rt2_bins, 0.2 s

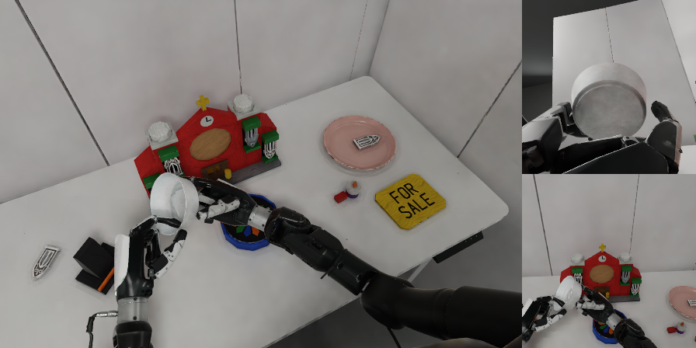R 523 84 169, -9 79 61, 97 20 -12, 98, tips -14 90 178, -11 213 175, -9 118 108, -35 125 113, -59 129 105. L 465 120 163, 18 -97 -17, 91 10 40, 5, tips 6 137 176, 6 163 174, 12 122 112, 39 125 116, 64 129 106. Camera 92 140 789, 53 -28 -80, -46 -89 0

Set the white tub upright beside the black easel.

0 129 123 125 127 128 128 1 128 128 128 128 128 128 128 128 128 128 128 128 128 128 128 129 128 127 128 128 128 255 128 128 128 128 128 128 128 128 128 128 128 128 128 128 128
